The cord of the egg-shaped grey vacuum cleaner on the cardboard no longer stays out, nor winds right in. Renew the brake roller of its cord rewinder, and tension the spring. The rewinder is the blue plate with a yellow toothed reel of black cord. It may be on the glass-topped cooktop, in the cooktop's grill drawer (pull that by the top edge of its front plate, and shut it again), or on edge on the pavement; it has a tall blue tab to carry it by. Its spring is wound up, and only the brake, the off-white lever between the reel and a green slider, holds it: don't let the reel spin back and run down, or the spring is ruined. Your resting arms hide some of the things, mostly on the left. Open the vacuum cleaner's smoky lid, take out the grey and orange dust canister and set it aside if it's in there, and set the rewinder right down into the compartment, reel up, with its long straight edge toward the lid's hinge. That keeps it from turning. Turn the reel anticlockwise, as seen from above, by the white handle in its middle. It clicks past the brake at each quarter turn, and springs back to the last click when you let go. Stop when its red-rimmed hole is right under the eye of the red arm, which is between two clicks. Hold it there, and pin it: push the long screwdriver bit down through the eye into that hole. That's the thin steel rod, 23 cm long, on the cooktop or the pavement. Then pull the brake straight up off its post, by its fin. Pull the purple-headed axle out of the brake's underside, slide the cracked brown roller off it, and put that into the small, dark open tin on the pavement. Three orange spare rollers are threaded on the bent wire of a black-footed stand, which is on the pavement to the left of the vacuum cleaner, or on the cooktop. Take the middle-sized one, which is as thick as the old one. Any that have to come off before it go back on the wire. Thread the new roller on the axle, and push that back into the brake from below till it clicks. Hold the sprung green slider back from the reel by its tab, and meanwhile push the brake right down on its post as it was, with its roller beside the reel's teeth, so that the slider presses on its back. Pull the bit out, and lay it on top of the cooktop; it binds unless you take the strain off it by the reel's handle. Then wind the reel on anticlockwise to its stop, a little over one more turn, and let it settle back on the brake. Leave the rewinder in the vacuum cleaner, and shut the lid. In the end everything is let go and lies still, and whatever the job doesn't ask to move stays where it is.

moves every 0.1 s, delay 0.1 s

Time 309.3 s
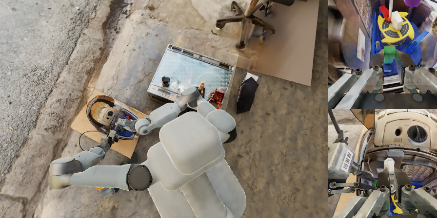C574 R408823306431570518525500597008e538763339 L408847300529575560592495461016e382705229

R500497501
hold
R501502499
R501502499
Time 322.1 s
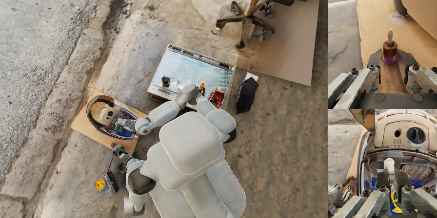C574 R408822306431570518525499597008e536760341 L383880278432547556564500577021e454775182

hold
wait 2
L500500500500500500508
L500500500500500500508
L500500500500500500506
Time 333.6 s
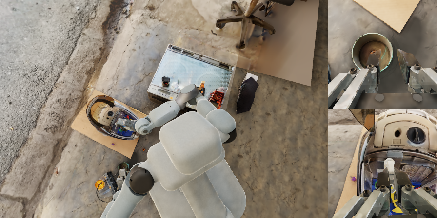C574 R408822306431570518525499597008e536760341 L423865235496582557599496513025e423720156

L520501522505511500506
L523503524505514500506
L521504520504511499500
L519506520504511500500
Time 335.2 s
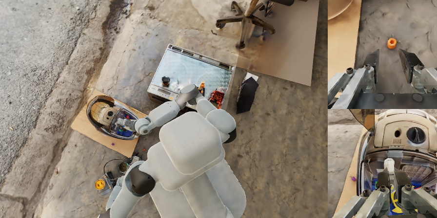C574 R408822306431570518525499597008e536760341 L447872258526571565593498464030e425740163

L506503505501503500500
L505503506501502500500
L504502504
L502501501
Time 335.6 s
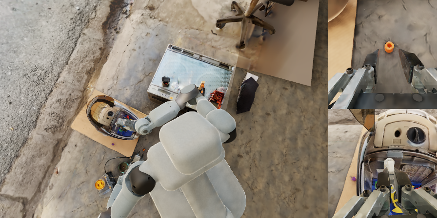C574 R408822306431570518525499597008e536760341 L449873260529571565592499461030e425743164

hold
hold
L502500500
L502500500
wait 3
L503508505
L505515508
L502512507
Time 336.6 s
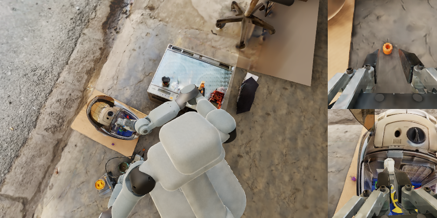C574 R408822306431570518525499597008e536760341 L451876262529570565592498461030e427745165

L500510505
L501510506
L502510506
L500508505
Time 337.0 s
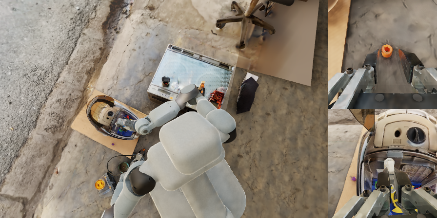C574 R408822306431570518525499597008e536760341 L452879264529570565592498461030e429750167

L499507504
L500507504
L500507504
L500506504
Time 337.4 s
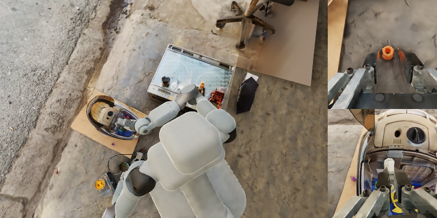C574 R408822306431570518525499597008e536760341 L453882266529570565592498461030e430753168

L499505503
L499503501500501500495
L499501500500501500495
L498500500500500500494
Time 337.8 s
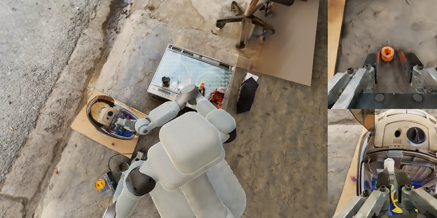C574 R408822306431570518525499597008e536760341 L453883266529570565592498460026e431754169

L498500500500500500494
L498500500500500500494
L498500500500500500494
L499500500500500500494
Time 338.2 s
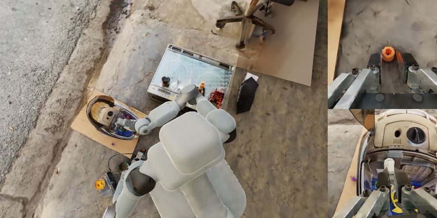C574 R408822306431570518525499597008e536760341 L453883266530570565592498460020e431754169

L499500500500500500494
L500500500500500500494
L500500500500500500495
L500500500500500500495
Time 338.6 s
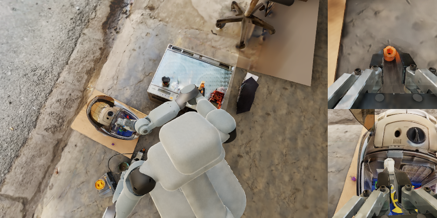C574 R408822306431570518525499597008e536760341 L452883266529570565592498460017e431754169

L500500500500500500507
hold
hold
hold
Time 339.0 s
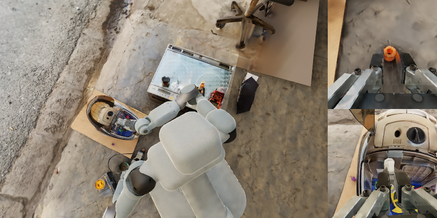C574 R408822306431570518525499597008e536760341 L452883266530570565592498460017e430753168

L500492500
L500484500
L493480501500495500500
L488479501500491500500
L480485501500487500500
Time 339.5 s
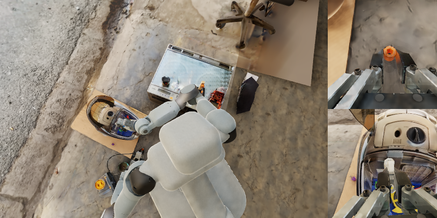C574 R408822306431570518525499597008e536760341 L448876267523570567595498469017e429748165

L474490501500483500500
L471494501500481500500
L472494501500481500500
L471494501500482500500
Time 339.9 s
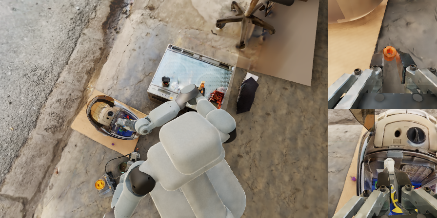C574 R408822306431570518525499597008e536760341 L437873268507570571600498492017e432746162

L471494501500482500500
L471494501500481500500
L472494502500481500500
L472494502500482500500
